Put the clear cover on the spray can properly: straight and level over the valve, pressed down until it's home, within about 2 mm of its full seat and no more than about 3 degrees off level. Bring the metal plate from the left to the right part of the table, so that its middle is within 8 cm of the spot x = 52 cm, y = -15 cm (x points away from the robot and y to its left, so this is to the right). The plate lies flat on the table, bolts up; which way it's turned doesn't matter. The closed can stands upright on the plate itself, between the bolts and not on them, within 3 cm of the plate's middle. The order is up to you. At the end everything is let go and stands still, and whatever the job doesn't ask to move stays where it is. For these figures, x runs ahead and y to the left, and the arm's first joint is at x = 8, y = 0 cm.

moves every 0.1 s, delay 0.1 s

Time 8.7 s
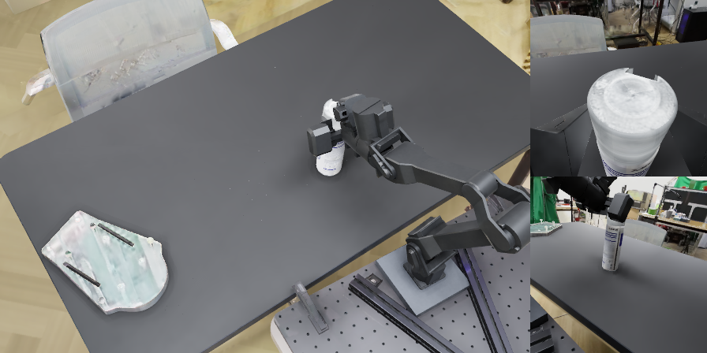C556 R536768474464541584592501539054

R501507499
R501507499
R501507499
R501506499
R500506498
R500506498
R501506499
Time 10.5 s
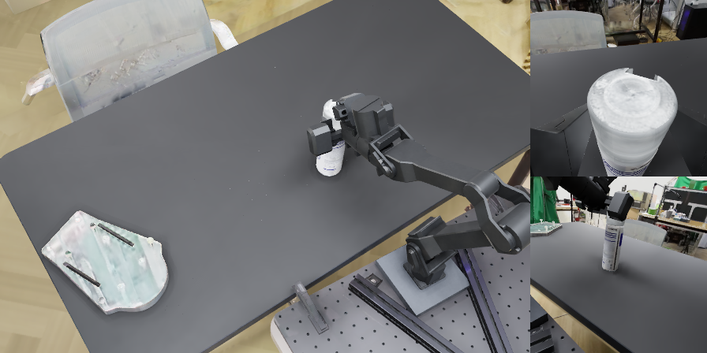C556 R536767474465544583592500539054

R500491500
R500490500
R500488500
R500491500
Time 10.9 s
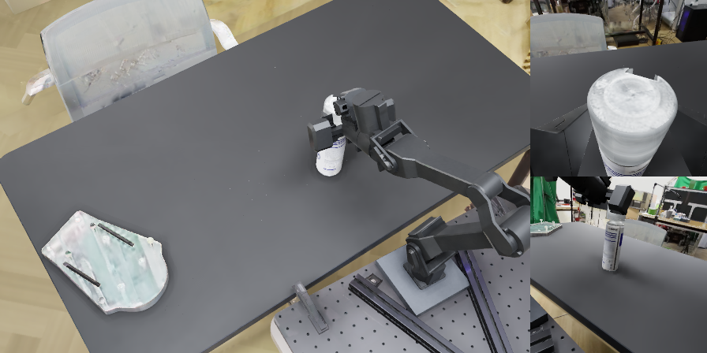C556 R536763474465544583592500539054

R500496500
hold
hold
hold
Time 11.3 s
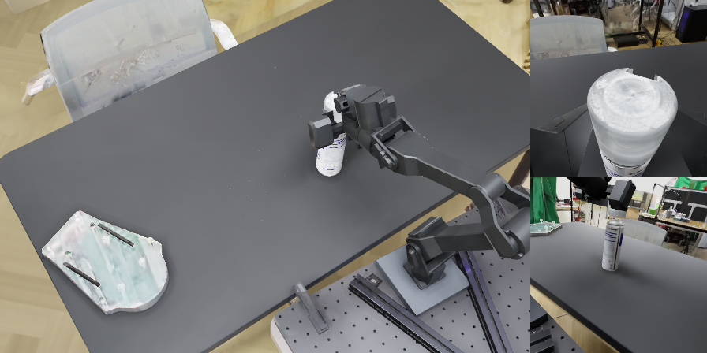C556 R536762474465544583592500539054

R499504501
R499508500
R500508500
R500506500
R500507500
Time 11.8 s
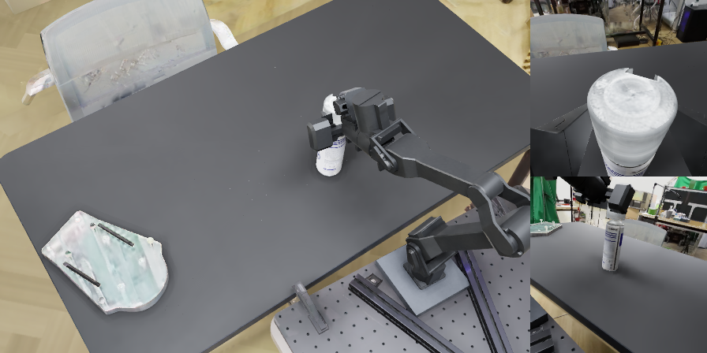C556 R536764474464544583592500539054

R500507500
R500506500
R500505500
R501505500
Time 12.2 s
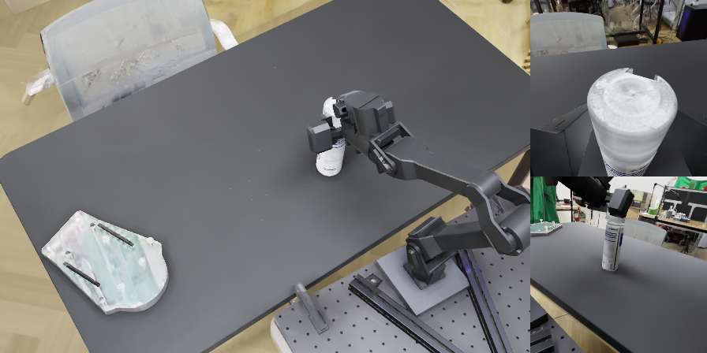C556 R536767474464544583592500539054

R501505500
R500505500
R500505500
R500504500
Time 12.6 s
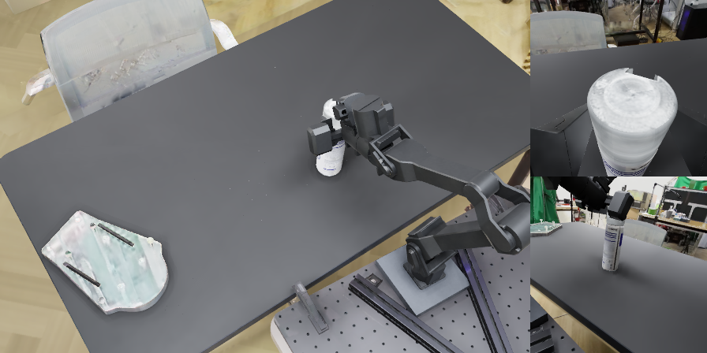C556 R536768474464543583592500539054

R500506500
R500506500
R500507499
R501508499
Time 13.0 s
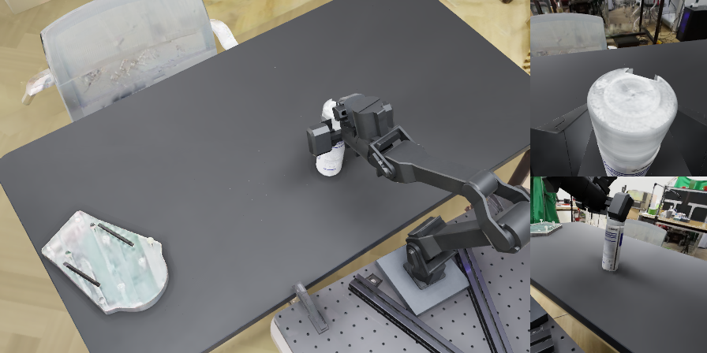C556 R536768474464542583592501539054

R501508499
R501506500
R500508499
R500508499
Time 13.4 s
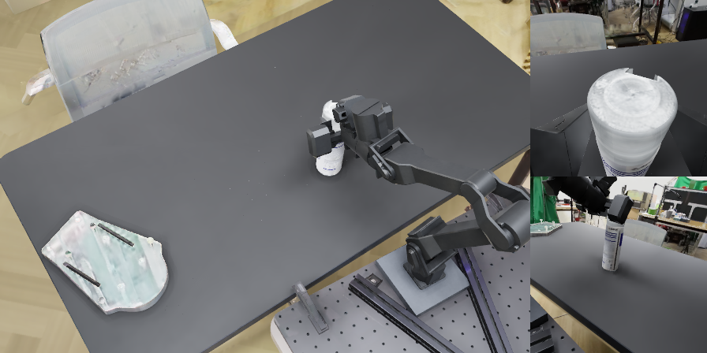C556 R536769474464541584592501539054

R501507498
R501506499
R501506499
R501506499
R501506499
R500506498
R500506498
R501506499
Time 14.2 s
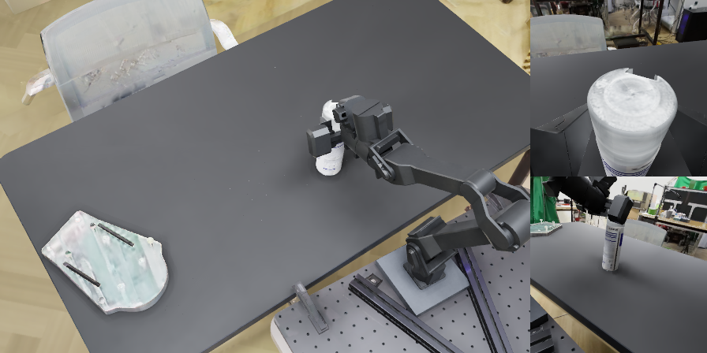C556 R536769475464541584592501539054

R501506499
R501506499
R501506499
R501506498
R501506498
R501503498
R501499498
R500495499
R500495499
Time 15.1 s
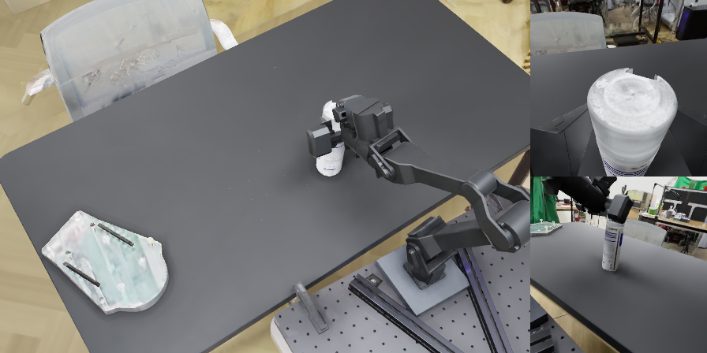C556 R536769474465543583592500539054

R500490500
R500485500
R500488500
R500489500
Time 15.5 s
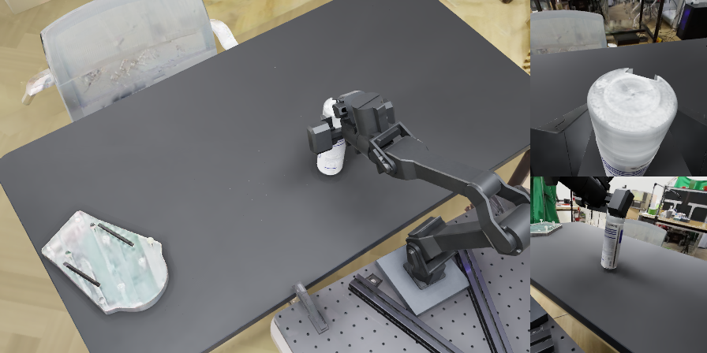C556 R536766474465544582592500539054

R500487500
R500489501
R500495501
hold
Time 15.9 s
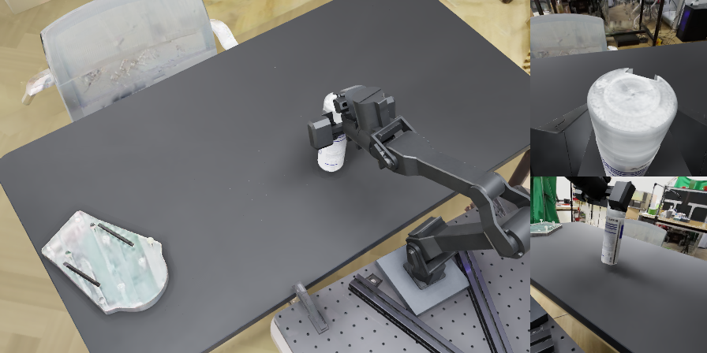C556 R536763474465544582592500539054

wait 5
R498498500
R491495501500498500490
R480491502500495500490
R469486503500492500490
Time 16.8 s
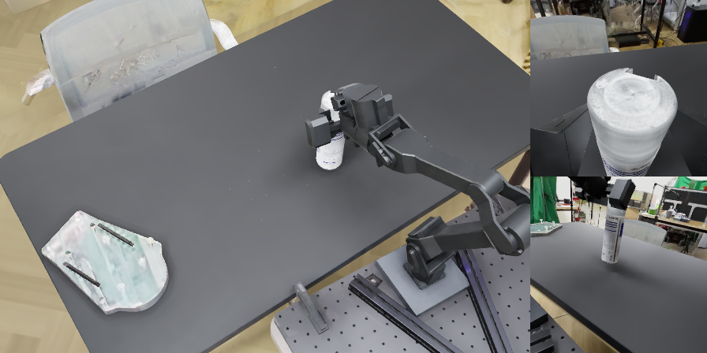C556 R533761474463544582591500541054

R459483502500490500490
R450481500500488500490
R441480498500486500490
R433480494500484499490
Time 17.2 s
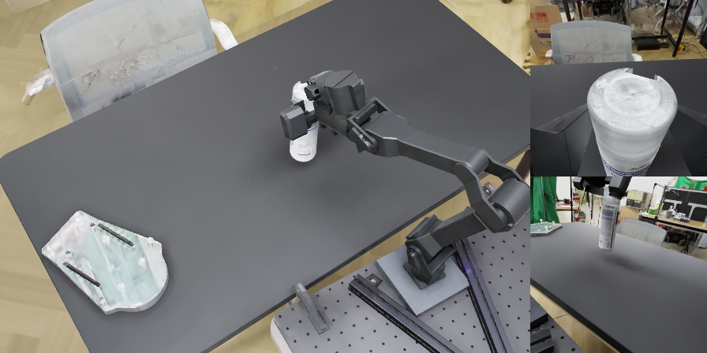C556 R512753475450544574583501556054

R426481489500482499490
R421483482500482500490
R417486476500481501490
R415490468501481500490
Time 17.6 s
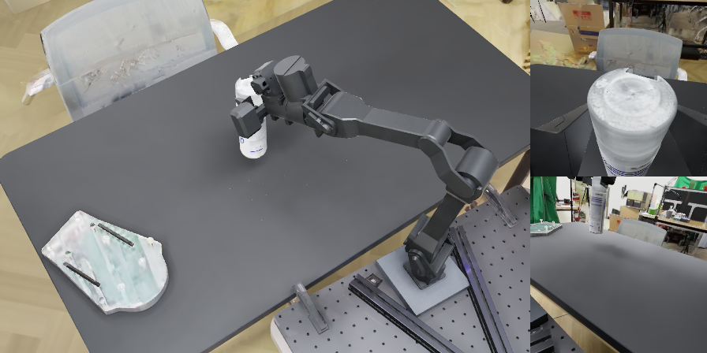C556 R481747469433544559566501575054

R415494461501480500490
R417498453500480500490
R421502447500481500490
R428505442500482500490
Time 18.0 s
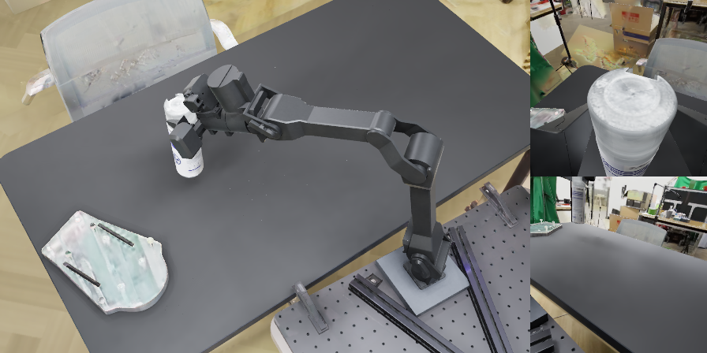C556 R447747451419544538543501590054

R435508439500482500490
R443510438500483500490
R451511440500485501490
R460511444500487501490
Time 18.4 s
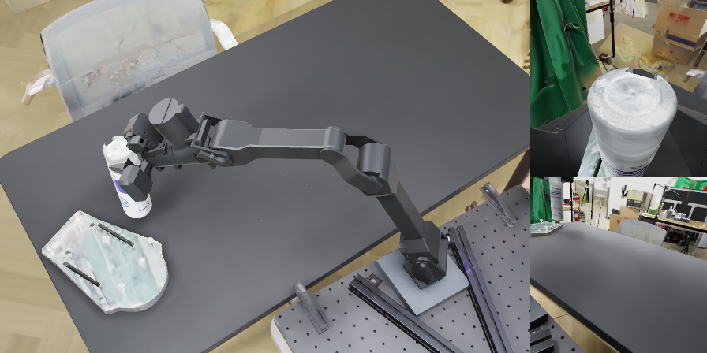C556 R423752426412544519521501598054

R469512450500489500490
R477510459500491500490
R484508469501493500490
R491504482501496500490
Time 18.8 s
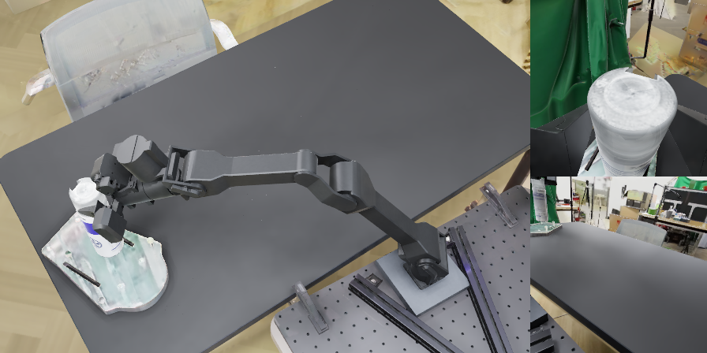C556 R412756408411544507508501600054

R497501493
hold
hold
hold
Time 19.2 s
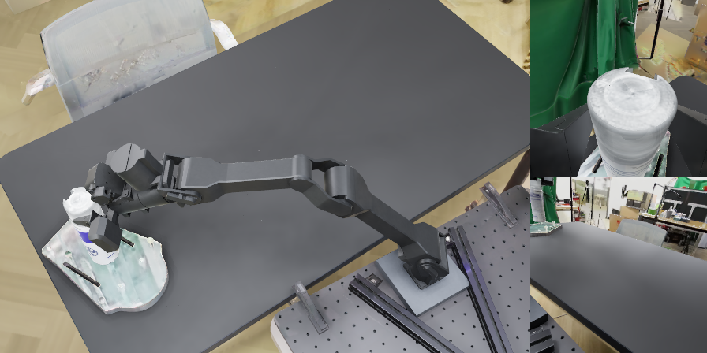C556 R412757407411544506507500600054

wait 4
R500503500
R500506500
R500507500
R500506500
R500505500
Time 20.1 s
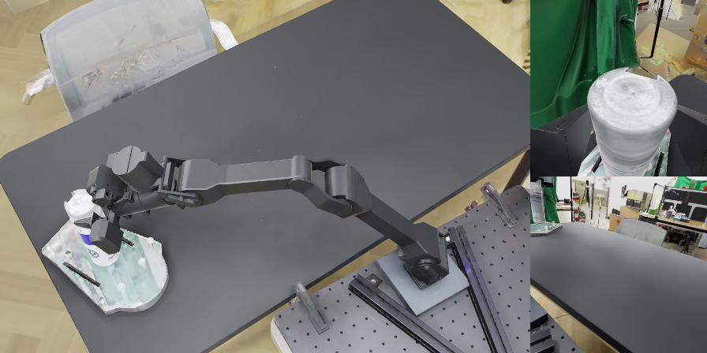C556 R412759407411545506507500600054

R500505500
R500504500
R500503500
R500504500
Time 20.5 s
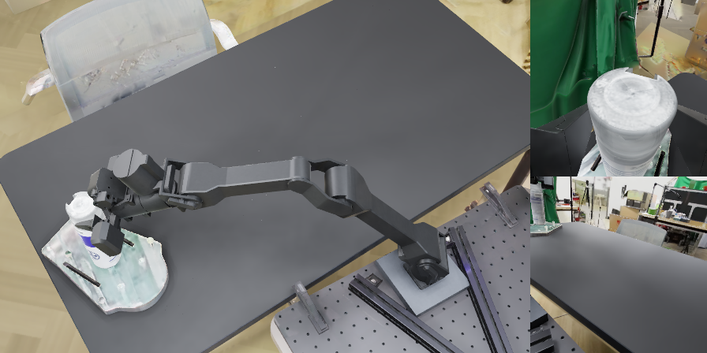C556 R412761407411544506507500600054

R500503500
R500503500
R500503500
R500505500
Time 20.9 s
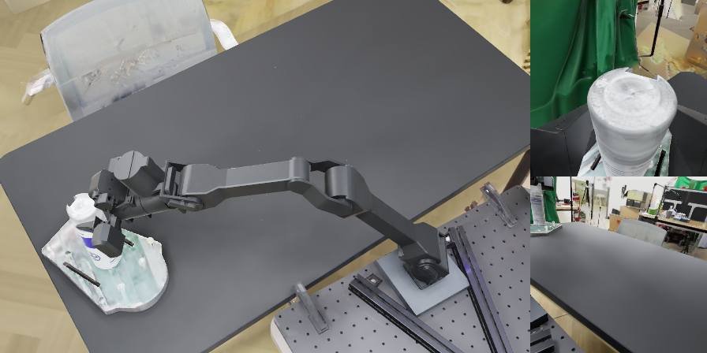C556 R412763407411544506507500600054

R500505500
R499505500
R500505500
R500503500
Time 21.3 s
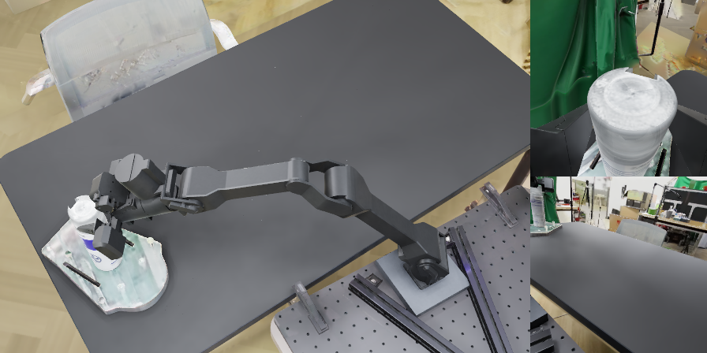C556 R412764407411544506507500600054

R500503500
hold
hold
hold
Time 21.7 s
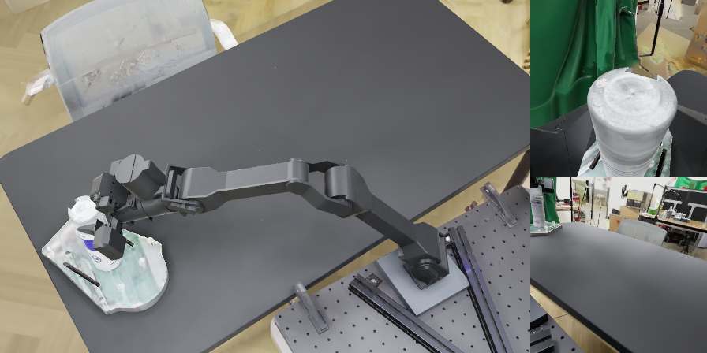C556 R412764407410544506507501600054

R500501500500500500533
R500500500500500500533
R500500500500500500524
hold
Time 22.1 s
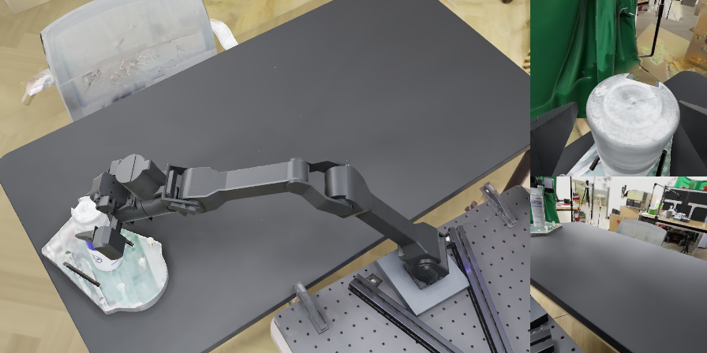C556 R412764407410544506507501600087

hold
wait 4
R506500499
R520500499
R532500498
